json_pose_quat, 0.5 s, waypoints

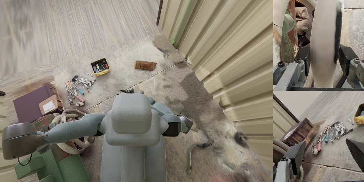R 329 151 304, 34 93 -17, 74 -37 -56, 67. L -12 562 407, 32 7 -94, 49 -87 10, 37. Camera -47 -21 1514, 31 1 -95, 2 -100 0
{"right": {"position": [0.329, 0.151, 0.304], "rotation": [0.511, -0.729, -0.231, -0.394], "gripper": 0.067}, "left": {"position": [-0.012, 0.562, 0.407], "rotation": [0.009, 0.951, 0.258, 0.168], "gripper": 0.037}}

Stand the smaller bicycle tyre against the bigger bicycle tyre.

{"left": {"position": [-0.024, 0.574, 0.400], "rotation": [0.009, 0.950, 0.262, 0.168], "gripper": 0.000}}
